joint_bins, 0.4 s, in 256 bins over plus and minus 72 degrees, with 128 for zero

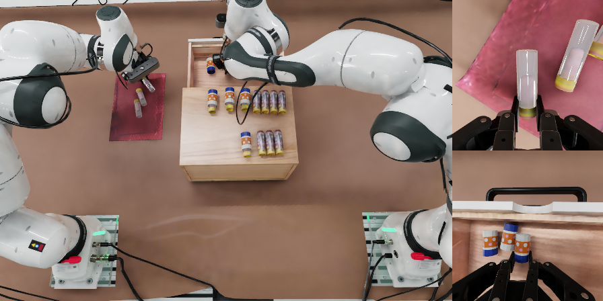R joints 47 43 -3 -77 3 130 42, 549 29 143, 12 13 -98, 4 -99 -13, 29. L joints -20 34 6 -111 -6 146 132, 599 371 23, 0 0 -100, -60 80 0, 21. Camera -50 27 1046, 32 2 -95, -1 -100 -3

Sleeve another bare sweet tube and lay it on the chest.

127 113 130 122 127 121 112 0 126 106 129 118 118 114 112 0
